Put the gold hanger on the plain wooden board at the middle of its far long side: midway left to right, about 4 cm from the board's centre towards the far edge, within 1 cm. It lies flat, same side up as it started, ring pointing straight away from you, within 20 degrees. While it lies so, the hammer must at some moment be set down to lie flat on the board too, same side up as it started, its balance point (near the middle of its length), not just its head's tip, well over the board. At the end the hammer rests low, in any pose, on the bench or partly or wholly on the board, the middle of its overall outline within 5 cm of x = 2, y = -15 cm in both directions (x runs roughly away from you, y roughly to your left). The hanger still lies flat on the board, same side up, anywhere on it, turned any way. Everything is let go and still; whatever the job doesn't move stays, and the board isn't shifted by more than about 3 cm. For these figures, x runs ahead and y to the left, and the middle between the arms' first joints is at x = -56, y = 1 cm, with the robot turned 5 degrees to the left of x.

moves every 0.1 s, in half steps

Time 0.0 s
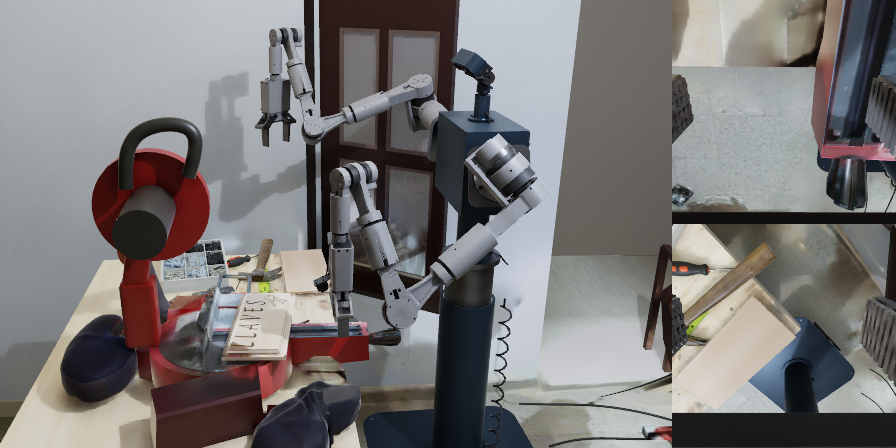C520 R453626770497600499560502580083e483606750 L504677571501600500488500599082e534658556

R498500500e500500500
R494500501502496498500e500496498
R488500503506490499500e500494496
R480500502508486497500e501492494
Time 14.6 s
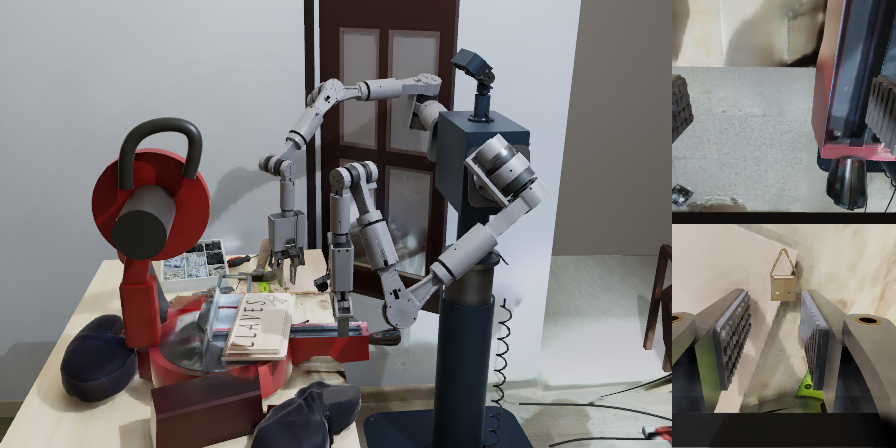C520 R465701682496600507412500452027e496577731 L504677571501600500488500599082e534658556

hold
hold
hold
hold
R498502500502498500473
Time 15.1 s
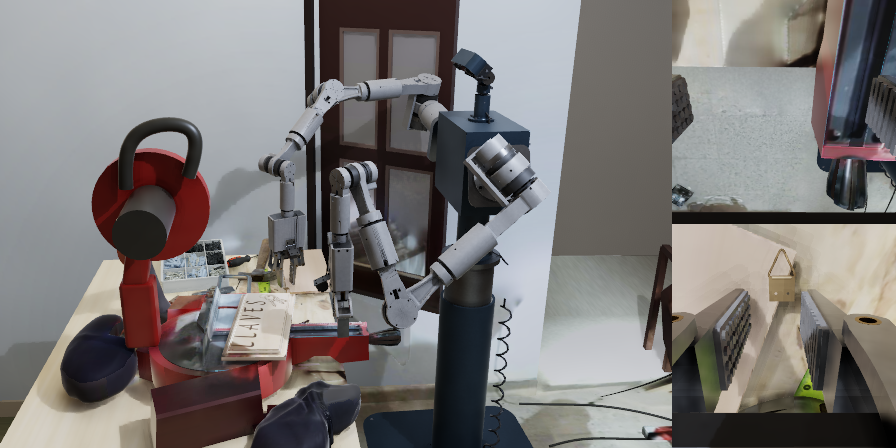C520 R465702682496600507412500452021e496577730 L504677571501600500488500599082e534658556

R494504497502496500473
R496506498500498500484
R500508500
R500508500
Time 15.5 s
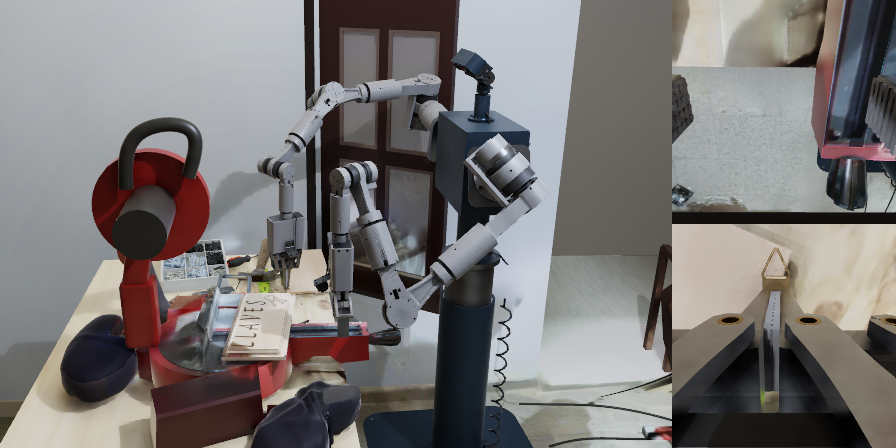C520 R465703682496600507413500451000e496579730 L504677571501600500488500599082e534658556

R500508500
R500506500
R500506500
R500504500
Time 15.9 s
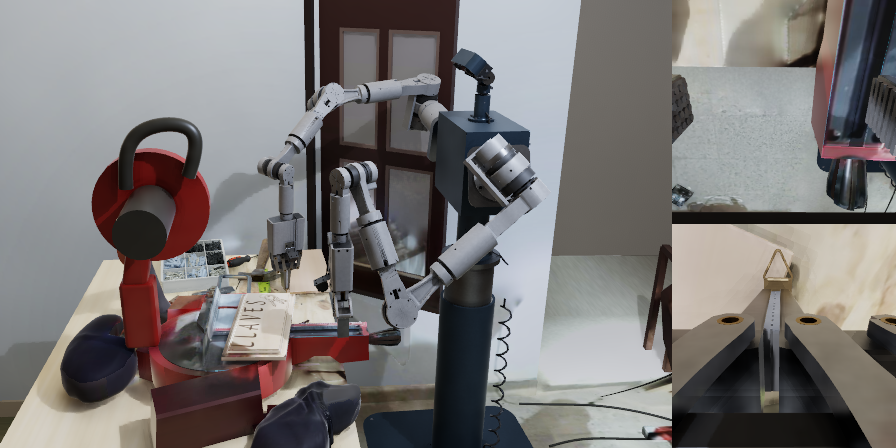C520 R465703682496600508413500451000e496580730 L504677571501600500488500599082e534658556

hold
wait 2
R504502500500504500500
R510502503500508500500
R513502508500512500500
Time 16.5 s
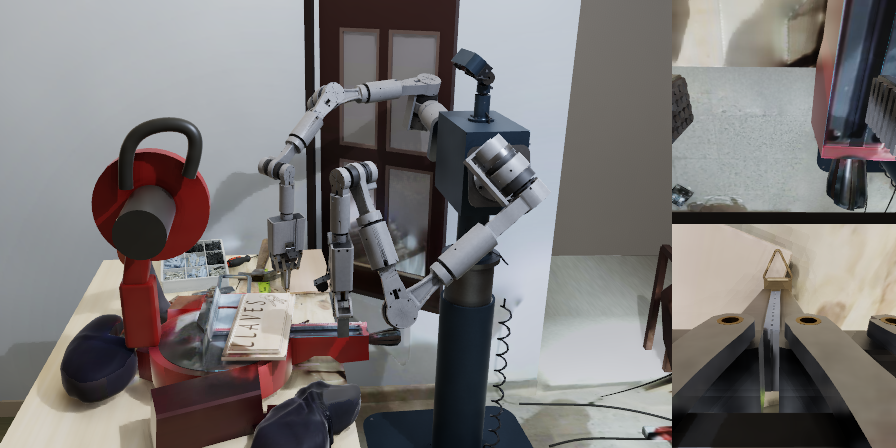C520 R465703682495600507411499454000e496579730 L504677571501600500488500599082e534658556

R517500510500514500500
R518500514500516500500
R520502516500518500500
R518500522500524500500
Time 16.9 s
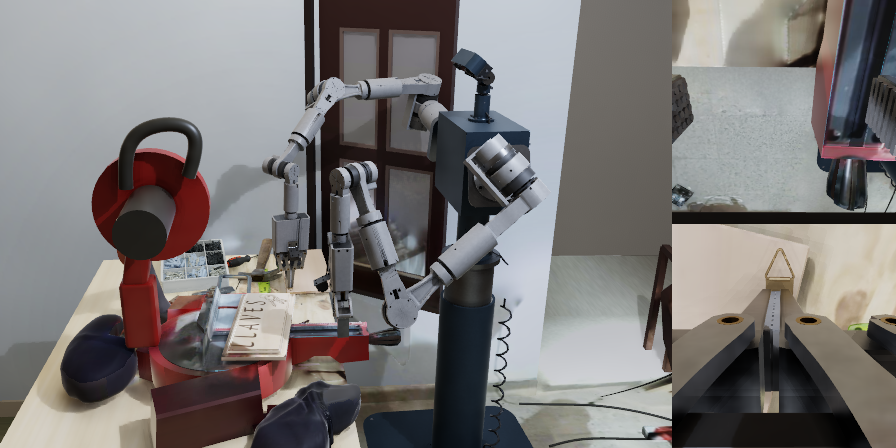C520 R467703683496600506406498465000e496576731 L504677571501600500488500599082e534658556

R515500528502530498500
R511500527502528498500
R507500525500524500500
R506502521500518500500
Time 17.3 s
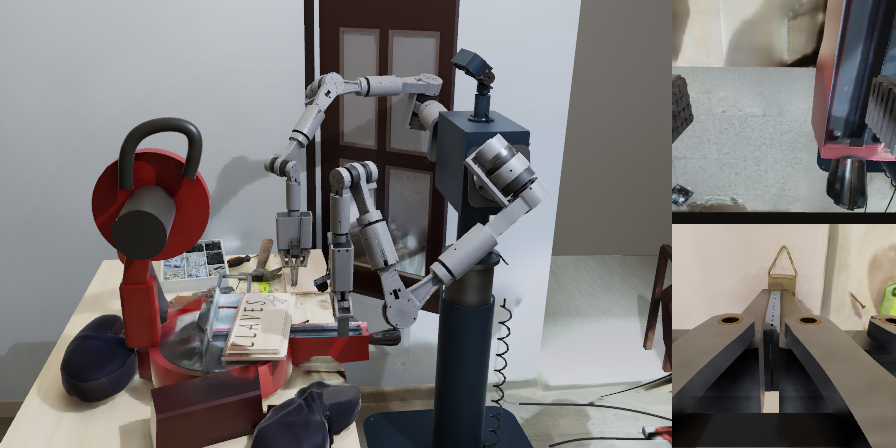C520 R471703688499600507401499487000e495572733 L504677571501600500488500599082e534658556

R504502515502514500500
R503500508502506500500
R501500506e493502507
R502502504e493504507
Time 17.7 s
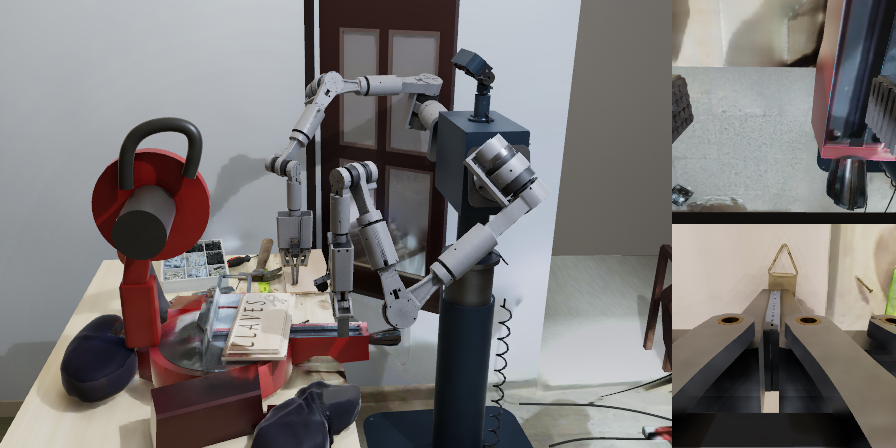C520 R471703690498600508400499491000e495572733 L504677571501600500488500599082e534658556

hold
hold
hold
R502502504500508500500
R501502506500516500500
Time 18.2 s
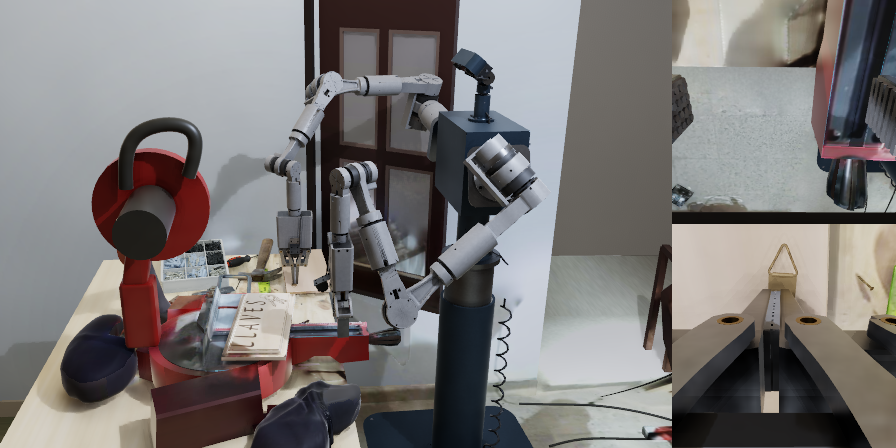C520 R471703690499600507400499495000e495572734 L504677571501600500488500599082e534658556

R503500512500530500500
R504500515500542500500
R504502519502550500500
R504502521502558500500
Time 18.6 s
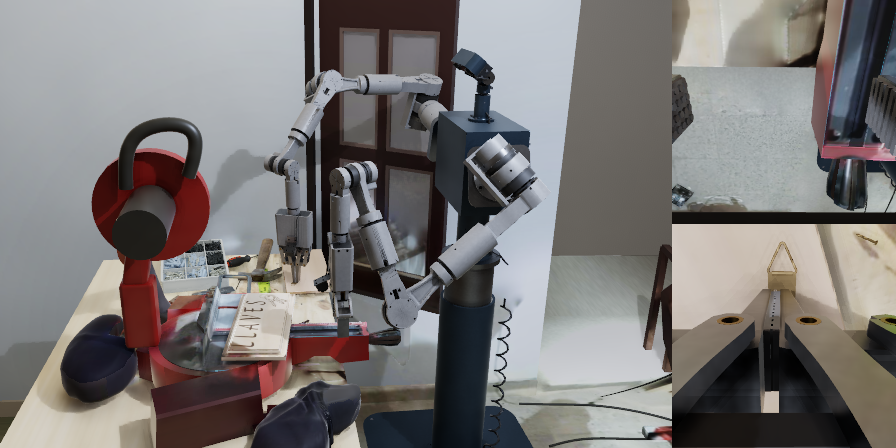C520 R472703692501600507403500523000e494571735 L504677571501600500488500599082e534658556

R503500523500560500500
R503502523500558500500
R503502527502558500500
R503500527502560500500
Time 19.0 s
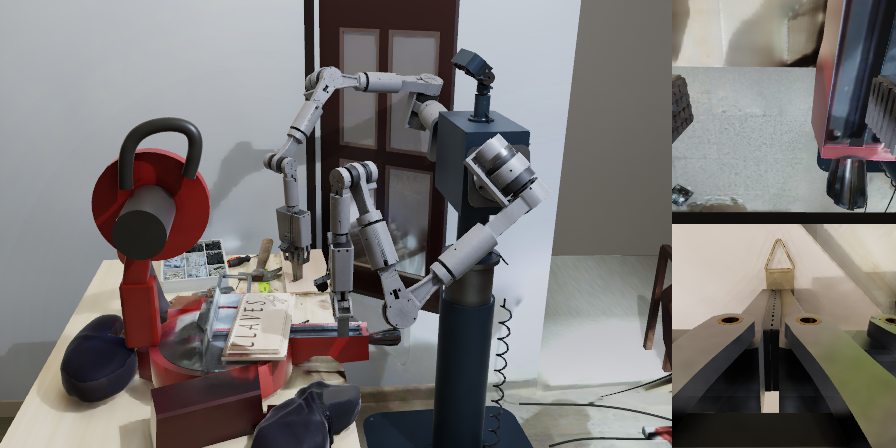C520 R473703696505600504427501568000e494568737 L504677571501600500488500599082e534658556

R503500529500560498500
R502502532500558500500
R500502538502554500500
R499500542502550500500
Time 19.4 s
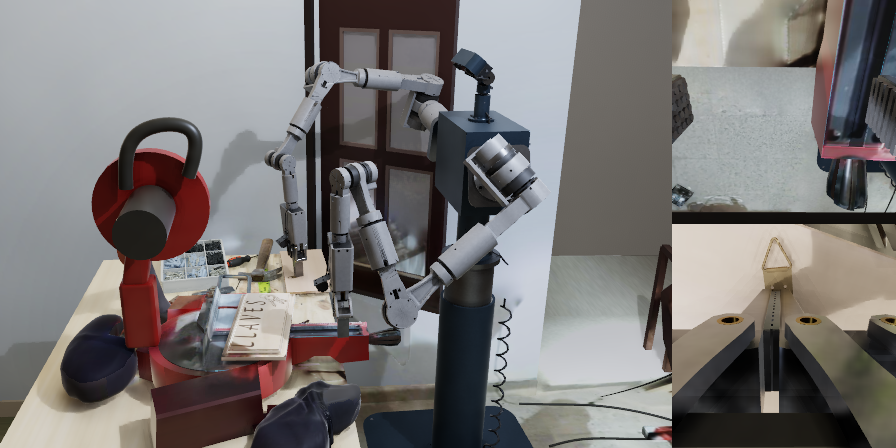C520 R473703702507600501462501592000e493565741 L504677571501600500488500599082e534658556

R497500542500538500500
R497502544502528498500
R498502538502524498500
R496502534500520500500
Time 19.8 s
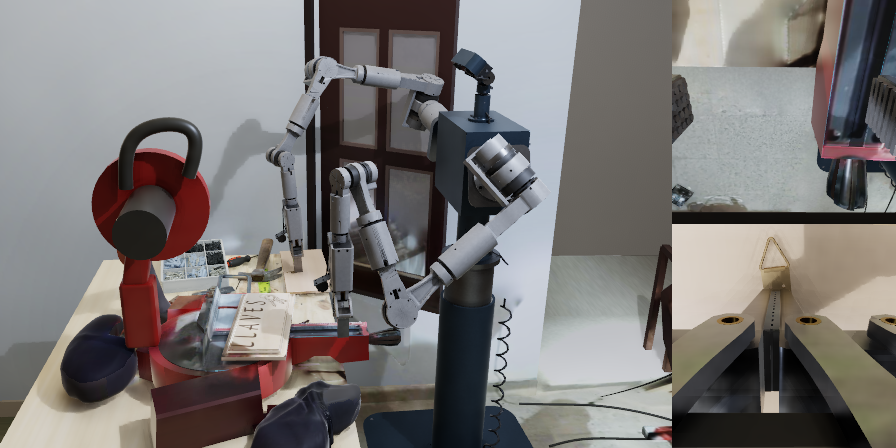C520 R472703709508600500482502598000e491562745 L504677571501600500488500599082e534658556

R497500526500514500500
R500500520502510500500
R499502512
R501502506
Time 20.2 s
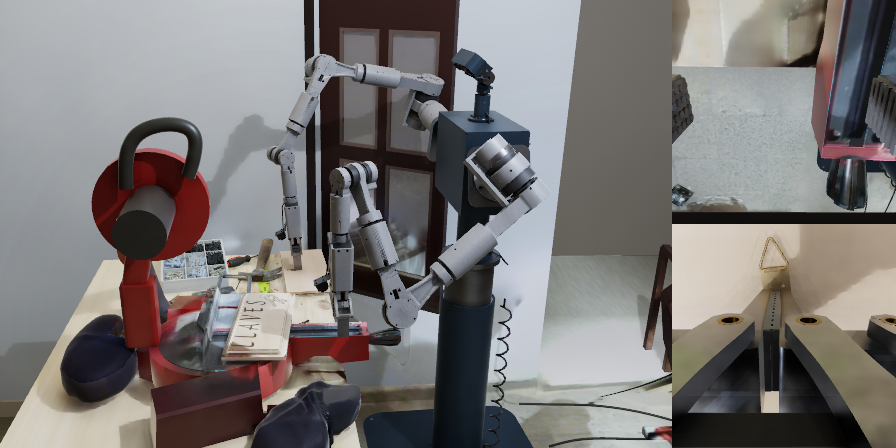C520 R472703712507600500488501599000e491561747 L504677571501600500488500599082e534658556

R502502504
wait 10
R500500502500506500500
R502500500500512500500
R502502500500514500500
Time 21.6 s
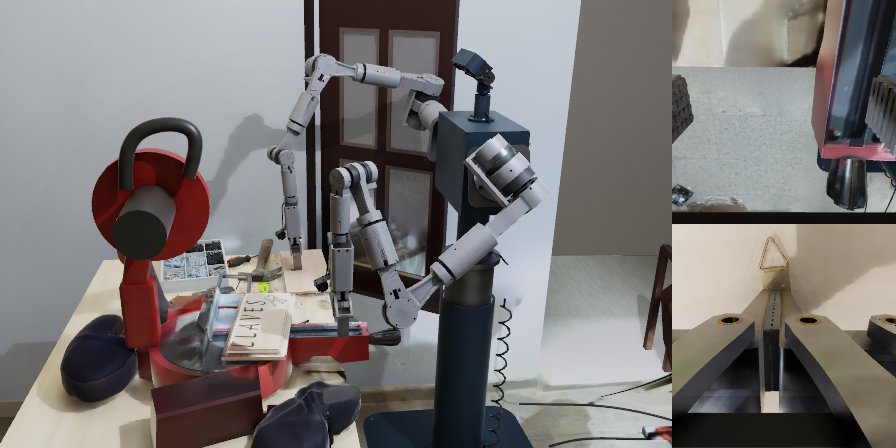C520 R472703712507600499494502600000e491561747 L504677571501600500488500599082e534658556

R502502500502514500500
R502502500502514498500
R502502500500514498500
R502500502500508500500
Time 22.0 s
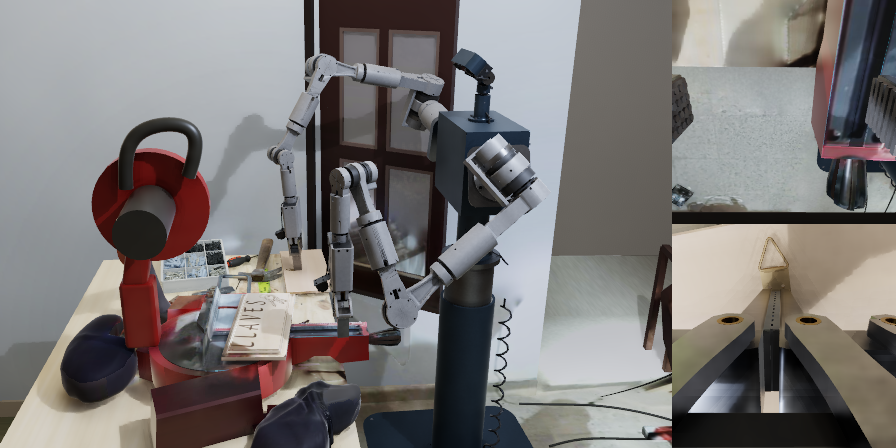C520 R472703712508600499503501600000e491561747 L504677571501600500488500599082e534658556

hold
hold
hold
R502492502
R502482502
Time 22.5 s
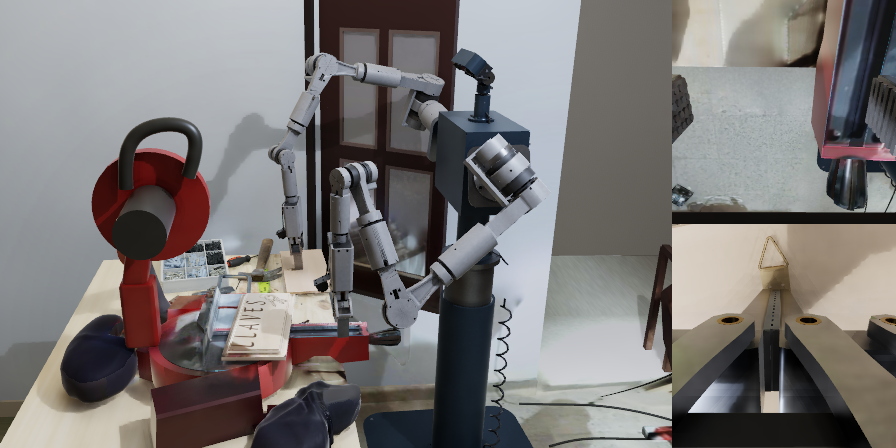C520 R473703713508600499503500600000e492560747 L504677571501600500488500599082e534658556

R496466504500508500500
R491454505500514502500
R474462517500534504540
R463474526500554504540
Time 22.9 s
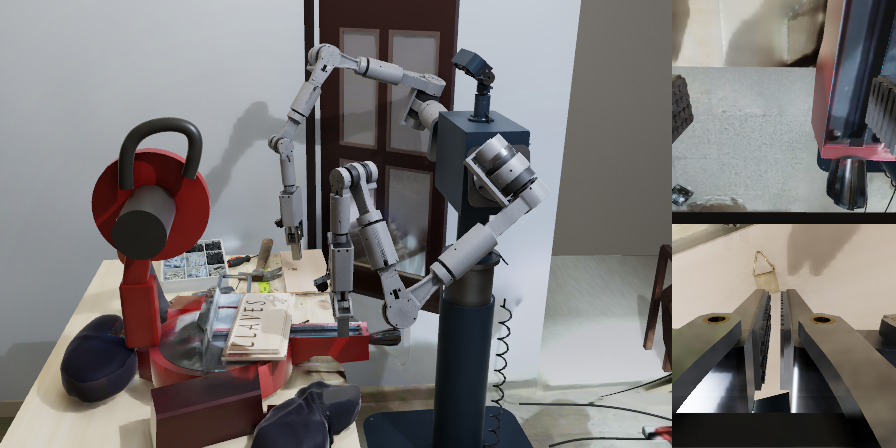C520 R470695716507600498523500597015e494554749 L504677571501600500488500599082e534658556

R449484536502572504540
R443488542504586504526
R436490547504592504512
R434490549504592504506
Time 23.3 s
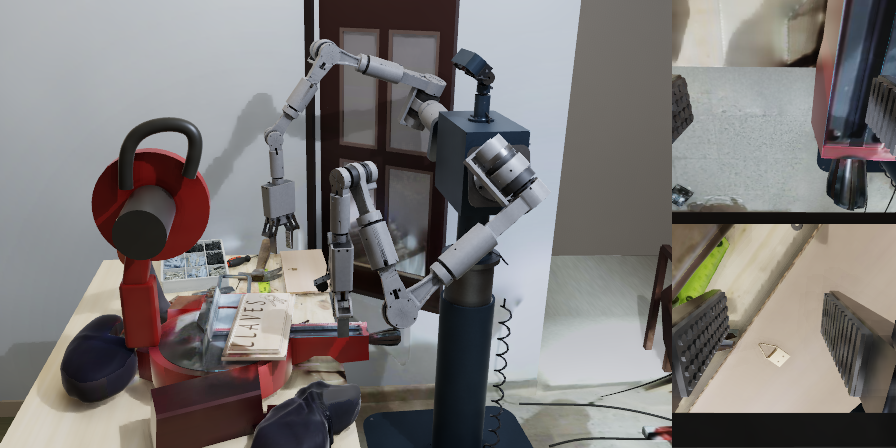C520 R458693724502600497578500563049e494553751 L504677571501600500488500599082e534658556

R440492545506586503500
R445492540506578503500
R456494531504562502500
R467494526504548502500
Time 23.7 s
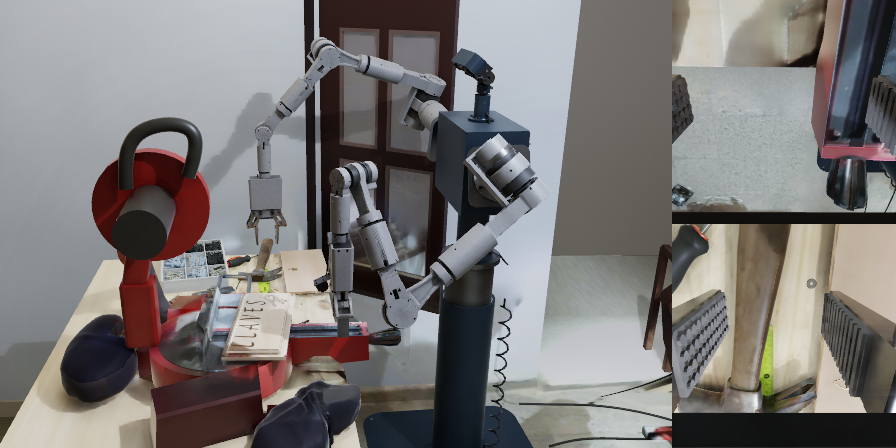C520 R447691732499600500599501513050e494554750 L504677571501600500488500599082e534658556

R478496518502532500500
R487498511500518500500
R493500505500508500500
hold
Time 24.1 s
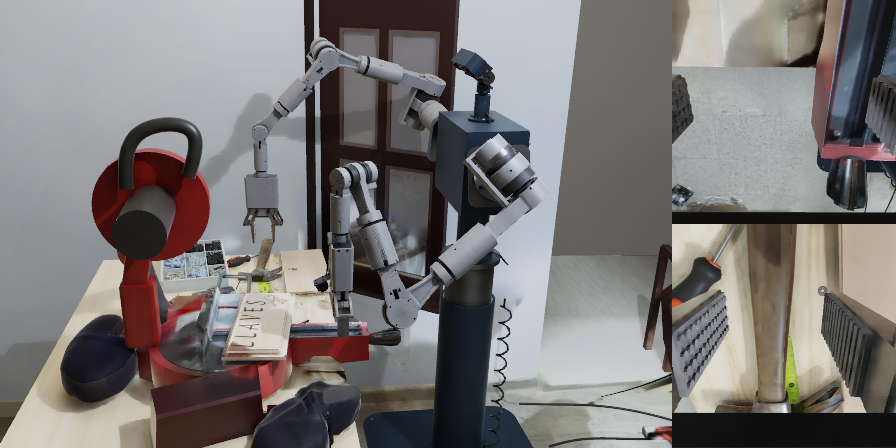C520 R444691734499600500600501501050e493555750 L504677571501600500488500599082e534658556

hold
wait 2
R498512498
R498522496
R499538492500504500500
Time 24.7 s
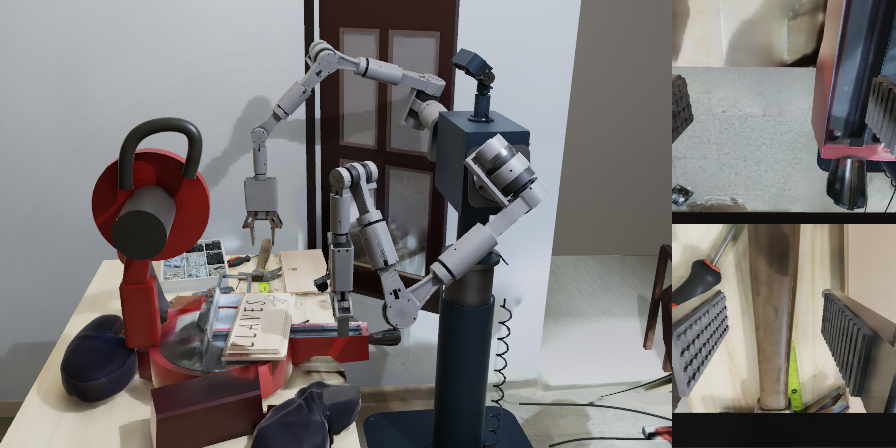C520 R444694734499600500600501500050e492558749 L504677571501600500488500599082e534658556

R497552490
R500556496
R500552498
R502540500
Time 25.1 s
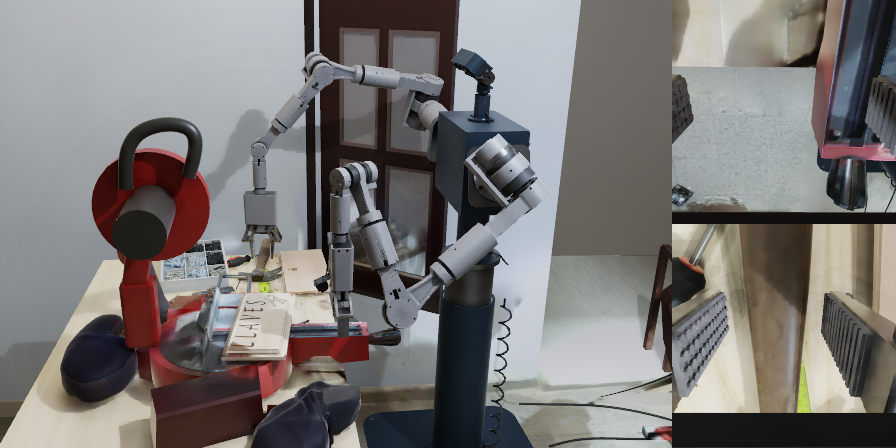C520 R443704733499600501600501499050e489566748 L504677571501600500488500599082e534658556

R502530500
R500516500500502500460
R500504498500500500460
R500500498500500500460
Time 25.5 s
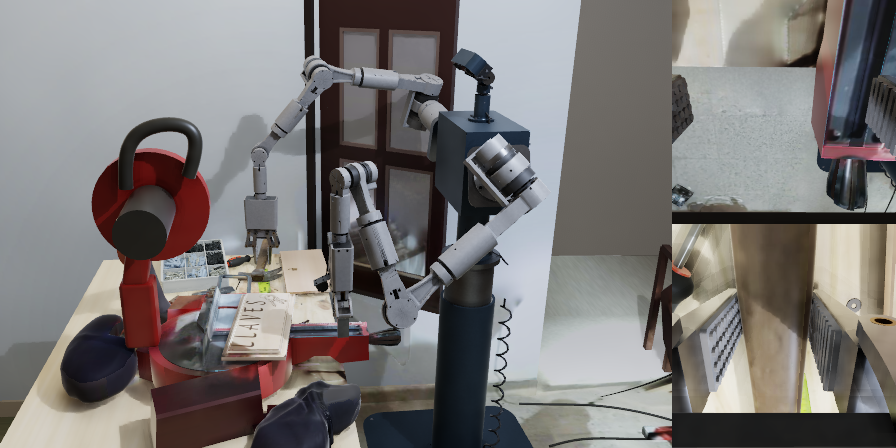C520 R443707733499600501600501498034e489568748 L504677571501600500488500599082e534658556

R500500500500500500467
R500500500500500500467
R500500500500500500467
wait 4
R500490498
R500478500
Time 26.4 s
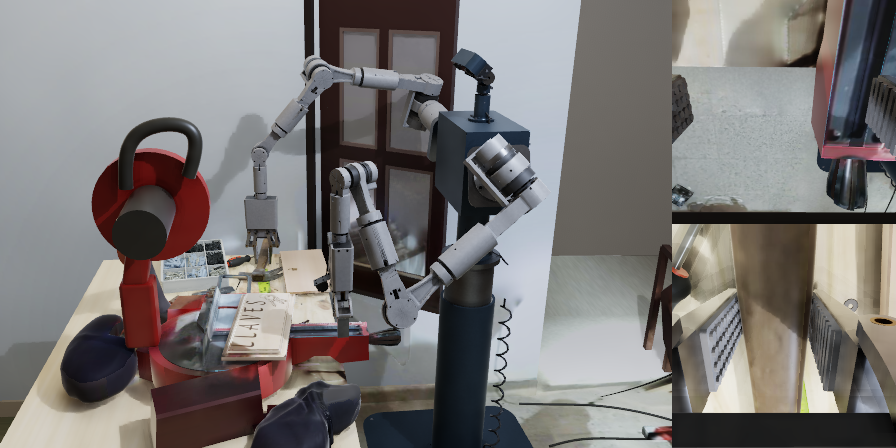C520 R444707733500600501600500498034e489568748 L504677571501600500488500599082e534658556

R502458500
R500440498
R515448490500496500490
R532462484
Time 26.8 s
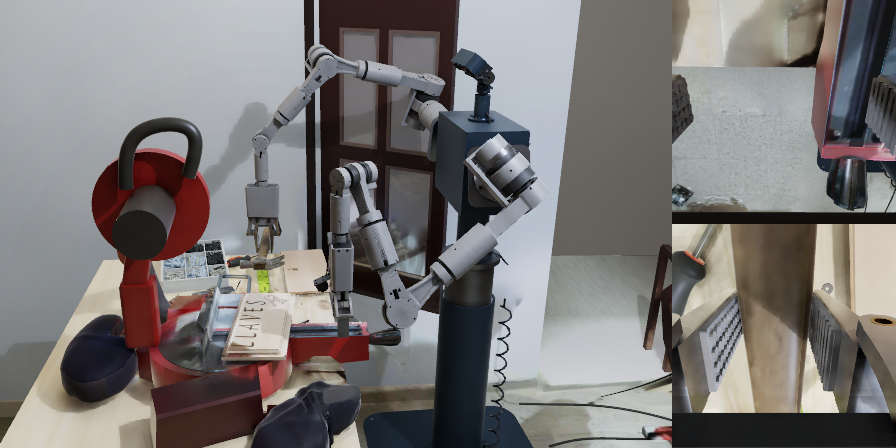C520 R446697732500600501600500499034e493559747 L504677571501600500488500599082e534658556

R560480473500492500490
R579494465500490502490
R587498462500488500490
R589498462500488500490
